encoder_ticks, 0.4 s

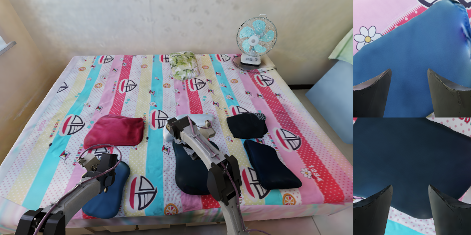R joints 27 125 120 -91 38 95, 391 -163 149, 21 -58 -79, -91 -40 6, 55. L joints -11 86 47 -23 -41 -50, 324 310 75, 48 58 -66, 77 -64 0, 56. Camera -58 -37 894, 68 -4 -73, -7 -100 -1
2358,3475,3417,1012,2477,3126,55,1924,3021,2577,1791,1580,1475,56

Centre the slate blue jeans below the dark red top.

2393,3131,3140,1207,2543,2786,67,1922,3031,2477,1944,1632,1557,56
